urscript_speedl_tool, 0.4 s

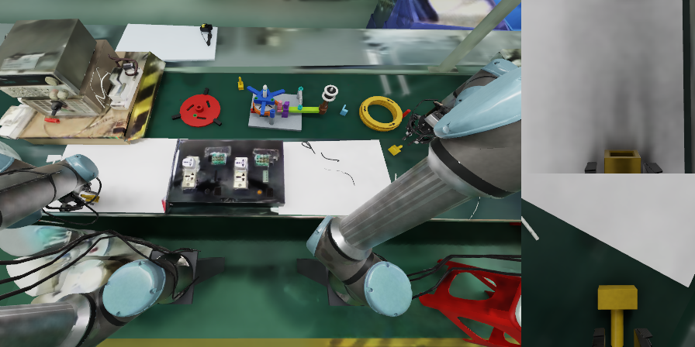R 603 684 426, -15 99 -9, -50 0 86, 24. L -656 736 197, 0 100 0, -3 0 -100, 37. Camera 753, 0 93 38, 100 0 0

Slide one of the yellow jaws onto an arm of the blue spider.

speedl(in_tool([0.000, 0.000, 0.000, 0.00, 0.00, 0.00]), a=5) # right
rq_move(185) # right
speedl(in_tool([0.001, -0.001, 0.002, 0.00, 0.00, 0.00]), a=5) # left
rq_move(254) # left
